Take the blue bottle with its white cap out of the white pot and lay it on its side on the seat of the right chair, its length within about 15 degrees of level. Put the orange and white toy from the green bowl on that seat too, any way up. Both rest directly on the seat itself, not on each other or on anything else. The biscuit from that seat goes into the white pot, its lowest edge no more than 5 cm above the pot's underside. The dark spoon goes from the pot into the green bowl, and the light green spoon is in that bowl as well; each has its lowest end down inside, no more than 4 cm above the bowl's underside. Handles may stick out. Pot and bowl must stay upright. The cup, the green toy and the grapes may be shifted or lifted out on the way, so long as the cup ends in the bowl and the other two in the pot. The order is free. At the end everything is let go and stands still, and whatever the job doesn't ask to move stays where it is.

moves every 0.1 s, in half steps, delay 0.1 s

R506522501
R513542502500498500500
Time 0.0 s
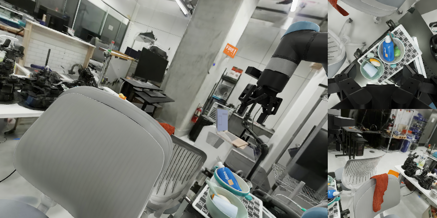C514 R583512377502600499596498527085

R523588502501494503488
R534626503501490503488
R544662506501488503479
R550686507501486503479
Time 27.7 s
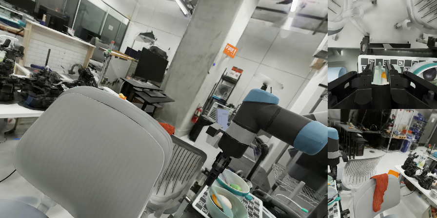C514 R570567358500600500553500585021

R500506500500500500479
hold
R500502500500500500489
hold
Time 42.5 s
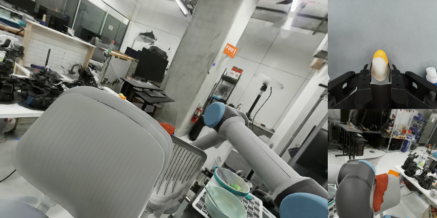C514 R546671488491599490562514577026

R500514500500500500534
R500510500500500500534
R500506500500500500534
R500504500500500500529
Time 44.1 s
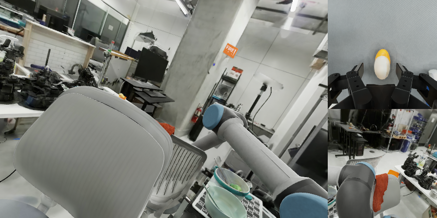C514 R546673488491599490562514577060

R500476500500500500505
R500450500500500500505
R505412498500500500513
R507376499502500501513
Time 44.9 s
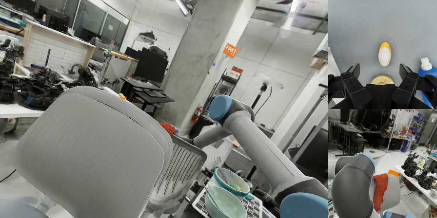C514 R547660486492599488564514575074

R568482460477558456509
R576500453473566449508
R574530449477556456506
R569554449482546464505
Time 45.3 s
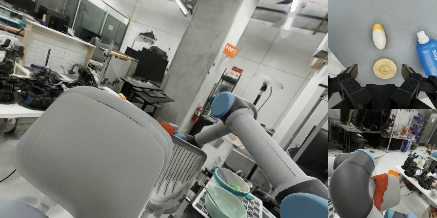C514 R555658481505598480581508558082

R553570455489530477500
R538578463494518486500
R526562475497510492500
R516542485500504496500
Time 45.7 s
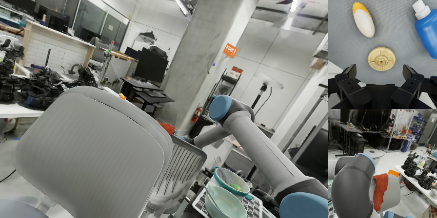C514 R561665475513595473589501545085

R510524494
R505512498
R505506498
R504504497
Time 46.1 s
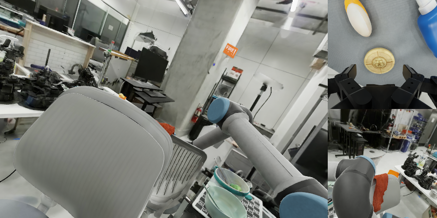C514 R563669474514595473590500544085

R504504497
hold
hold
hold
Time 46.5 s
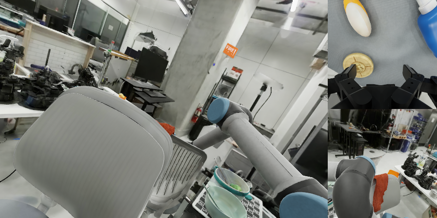C514 R563669474514595473590500544085

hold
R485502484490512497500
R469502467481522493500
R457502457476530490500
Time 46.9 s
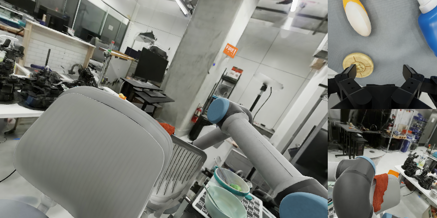C514 R563669473514595472590500543085

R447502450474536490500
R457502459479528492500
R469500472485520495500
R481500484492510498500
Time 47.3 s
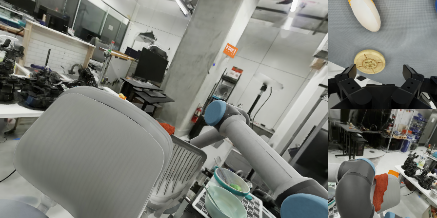C514 R558670468513591461595500531085

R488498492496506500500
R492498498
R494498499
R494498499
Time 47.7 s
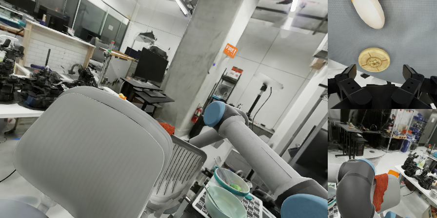C514 R556670467512590458596500528085

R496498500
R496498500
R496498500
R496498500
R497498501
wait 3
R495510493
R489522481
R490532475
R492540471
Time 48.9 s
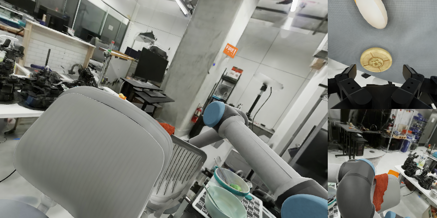C514 R555671466512590458596500527085

R496544471
R501544474
R502534481
R502524486
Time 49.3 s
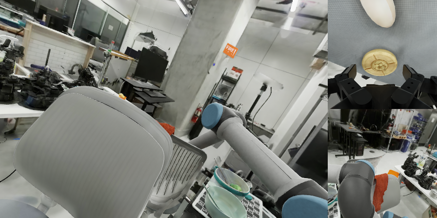C514 R554675463512590458596501527085

R503516490500500500467
R502510492500500500467
R503508495498500499467
R503506495
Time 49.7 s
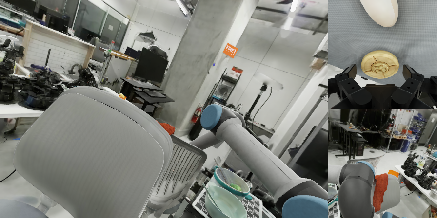C514 R554677462511590458596501527079

R503504495498500499478
R503504495501500498486
R502504496501500498486
R502504496500500500486
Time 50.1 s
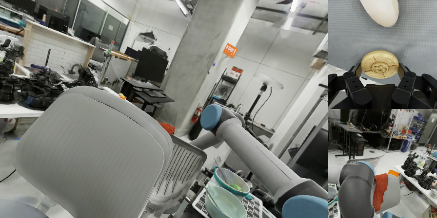C514 R554677462512590458596500527066

R502504496
R502504496
R502504496
R502504496
R504504497
R504502497
R504502497
R504502497
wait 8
R503478499
R503454499
R504404502
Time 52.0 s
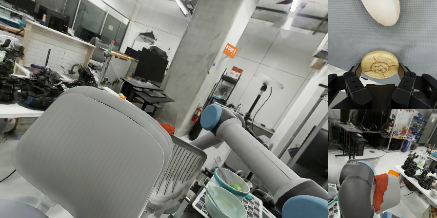C514 R554677462512590458596501528066

R503360508
R507320521
R513292533
R518276542
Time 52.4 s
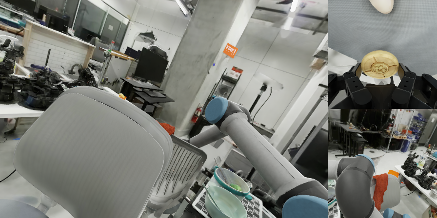C514 R555664462512590457596501528066

R523268549
R525264541
R526262533
R526262510505504498490
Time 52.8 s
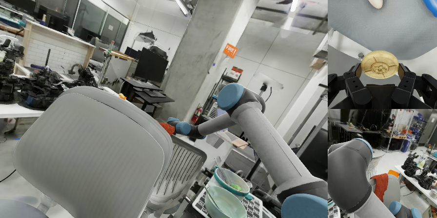C514 R557639466512590457596501528066

R524262492507510499490
R523266462510516498490
R522270442510520498490
R520276421512522499490
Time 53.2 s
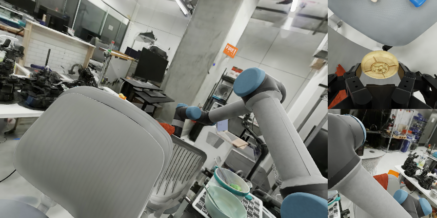C514 R560612466511590458597500524066

R519280409512524499490
R519284400512524499490
R517286395512524499490
R517286392512524499490
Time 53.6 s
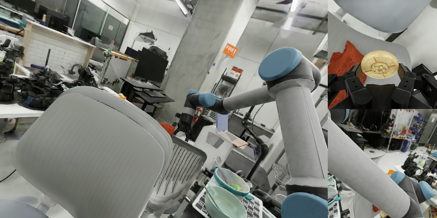C514 R562586456508592461599498515066

R517288391513524500490
R522296382514526498490
R529304372514526498490
R541328351514530498490
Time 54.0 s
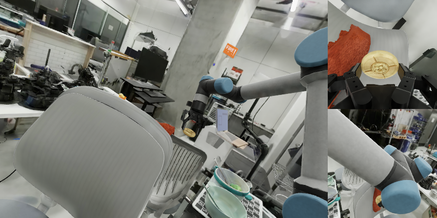C514 R564562443504594465600497505066

R553350335516534499490
R568392318519540498490
R581428306521544497490
R591472302523546498490
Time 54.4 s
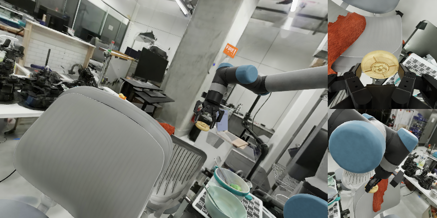C514 R570543424501596471600496491066

R599506301523546498490
R602532303523546498490
R605550306521546497490
R599558319521544499490
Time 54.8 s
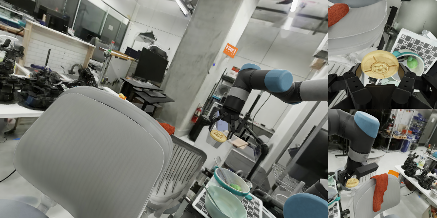C514 R581542400497598479596497472066

R595564331519540498490
R576570366516532499490
R559576395512524499490
R539580432509516500490
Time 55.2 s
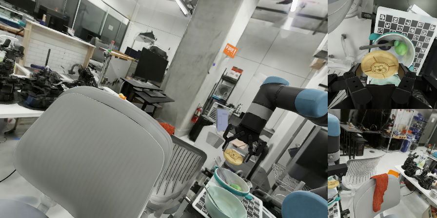C514 R592550380495599487590499457066

R525580457507510499490
R516560477504506500490
R508540488
R504522495
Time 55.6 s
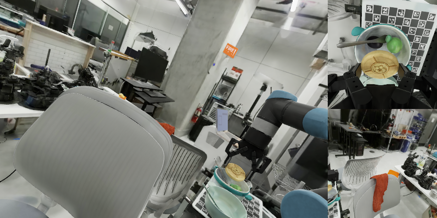C514 R596559373495599490588500452066

R503510499
R503504499
hold
hold
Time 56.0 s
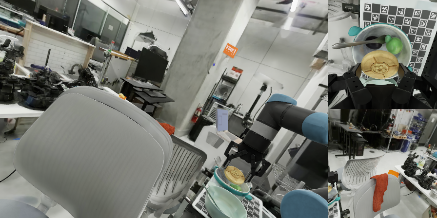C514 R596561373494599491588500452066

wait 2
R503514499
R504530497
R502540496
R501544498
R501542498
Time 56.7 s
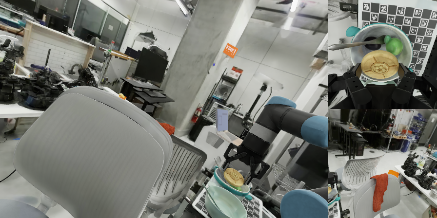C514 R596564372494599491588500452066

R501540498
R501538498
R500536500
R500528500
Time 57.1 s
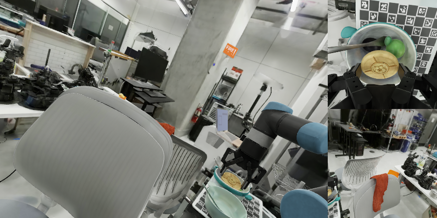C514 R597568372494599491588501452066

R500518500
R500510500498500499514
R500506500498500499508
R500504500500500500508
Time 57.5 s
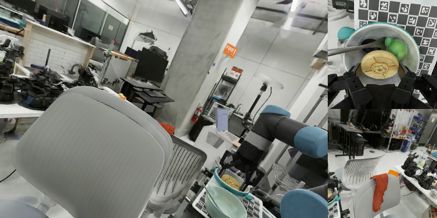C514 R597571372494599491587500452066

R500502500500500500508
R500502500500500500505
hold
hold
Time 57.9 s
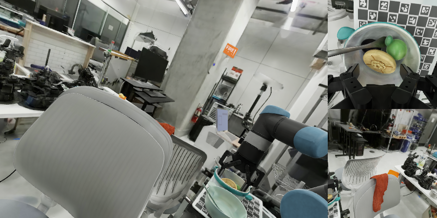C514 R597571372495599491587500452074

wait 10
R500474500
R500450500
R497420507500498500500
R491396514500496500500
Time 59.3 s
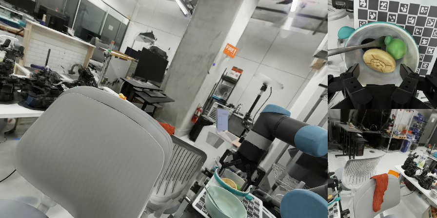C514 R597569372495599490587500452074

R489410517503480499495
R489428517504464500495
R489452517504448500490
R489468517506438501490
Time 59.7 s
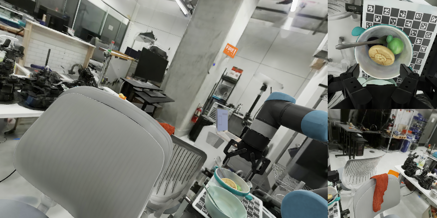C514 R596559374495599491590500457072

R488478521505428503488
R487482523505424503490
R485486526505414503487
R483488530508408502489
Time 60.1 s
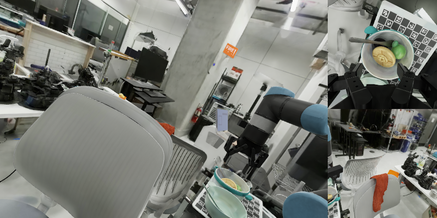C514 R594556376497600492599501484062

R480490537508396502483
R475492541510384503485
R473492547510376503480
R472492549510370503483
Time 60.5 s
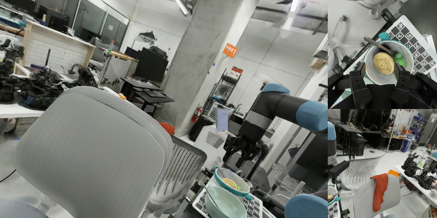C514 R592555380499600494597502525050

R472492549510372503482
R474492545508378502485
R477492538508400502488
R481494531506418501491
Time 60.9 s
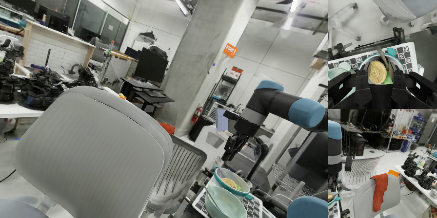C514 R589555385500600498571501571033

R488494521504446502495
R491496514502466501500
R496496509502482501500
R497498505502492501500
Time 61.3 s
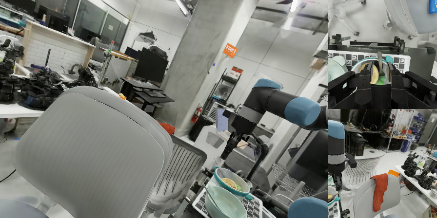C514 R588554388500600500550500587026

R498498504
R496498503
hold
hold
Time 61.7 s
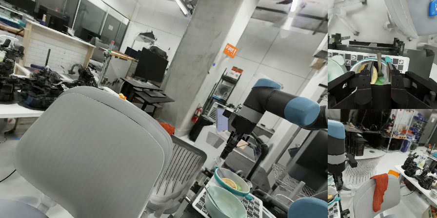C514 R587554389500600500548500588026

hold
R492514503500490500500
R485528504500484500500
R484540506500482500500
R488548503500484500500
R490550502500488500500
R496548500500494500500
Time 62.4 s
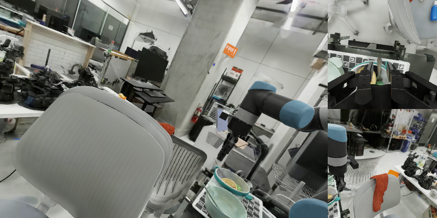C514 R585558389500600500542500591026

R498536499
R499526497
R501516498498498499474
R501508498498498499474
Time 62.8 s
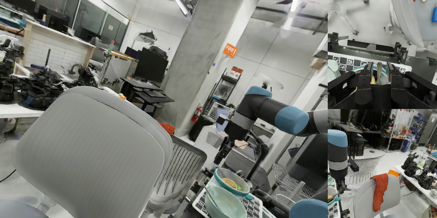C514 R585562390500600501540500591026

R501504498498500499474
hold
R501502498500500500485
R501502498500500500490
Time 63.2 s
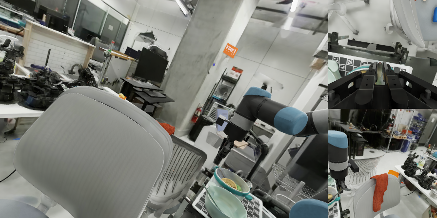C514 R585563389500600500540500592010

R501502498500500500490
R501502498500500500490
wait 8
R486486506
R472474513
R463448517
R459426520
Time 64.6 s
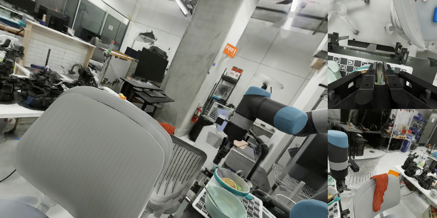C514 R584562390500600500540500592010

R461404512
R465388503
R469402485497512496490
R474422467496526494490
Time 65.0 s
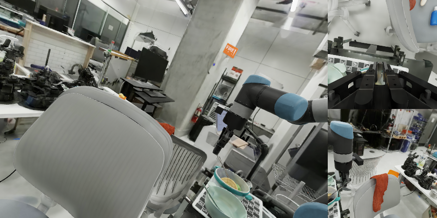C514 R579553391500600500540500591010

R472452429490550489490
R470476397488570483490
R470494379485582481490
R469506372484586479490
